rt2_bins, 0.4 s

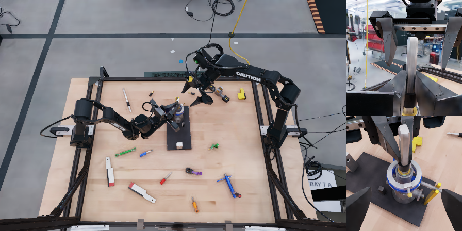R 163 -50 172, -34 64 -69, 89 45 -3, 74. L 130 1 168, 66 -74 9, -75 -66 0, 9. Camera -300 -2 1023, 40 2 -92, 1 -100 -2

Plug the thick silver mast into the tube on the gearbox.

0 128 128 128 128 128 128 15 128 128 123 128 128 128 255
